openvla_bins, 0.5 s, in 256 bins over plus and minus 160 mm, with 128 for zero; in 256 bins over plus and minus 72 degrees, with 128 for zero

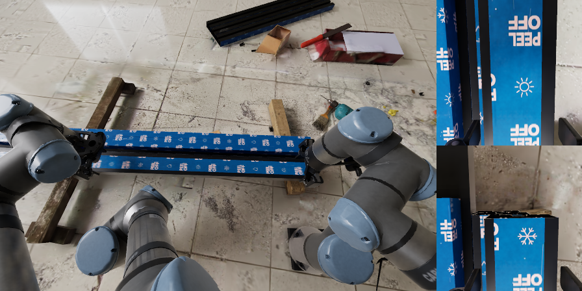R 288 84 627, -1 41 91, -3 91 -41, 82. L -414 61 625, -1 41 91, -3 91 -41, 82. Camera 774, 0 -41 -91

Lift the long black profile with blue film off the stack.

135 90 121 128 128 128 239 135 89 121 128 128 128 238
